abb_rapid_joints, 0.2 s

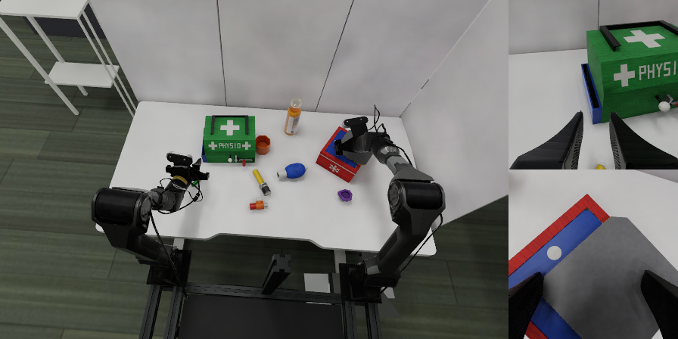R joints 2 110 -72 -2 28 -11, 464 -287 107, 51 3 -86, 24 -97 10, 99. L joints -4 88 -14 5 -44 -2, 335 273 116, 89 -11 -45, -12 -99 1, 25. Camera -136 40 961, 48 2 -88, 8 -100 2
T_ROB_R: MoveAbsJ [2.1,109.7,-71.8,-1.5,27.6,-11.5], vmax, fine, tool0;
T_ROB_R: g_MoveTo 99.0;
T_ROB_L: MoveAbsJ [-3.5,87.7,-14.2,4.6,-44.2,-1.5], vmax, fine, tool0;
T_ROB_L: g_MoveTo 24.8;

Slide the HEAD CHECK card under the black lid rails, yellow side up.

T_ROB_R: MoveAbsJ [-1.4,110.3,-73.8,2.1,28.8,-17.3], vmax, fine, tool0;
T_ROB_L: g_MoveTo 24.3;
